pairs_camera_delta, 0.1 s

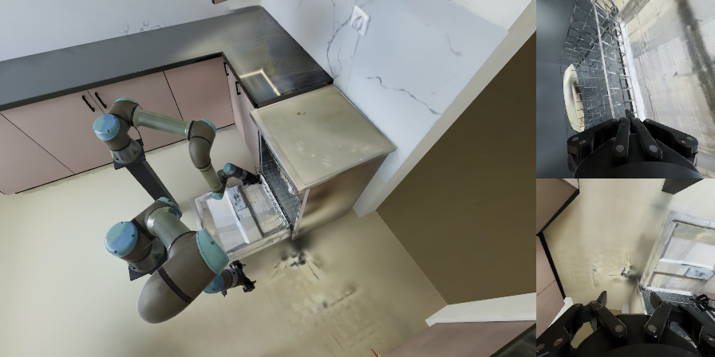R -90 463 1155, 39 25 89, -56 -70 44, 87. L -57 30 1764, 65 32 69, -74 45 50, 0. Camera 1681, 0 -54 -84

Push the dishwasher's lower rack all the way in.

R: position x=+0 y=+0 z=+0 rotation rx=-0.1 ry=+0.0 rz=+0.0 grip=+1 | L: position x=+55 y=-19 z=+13 rotation rx=+0.5 ry=+1.9 rz=-2.0 grip=-1
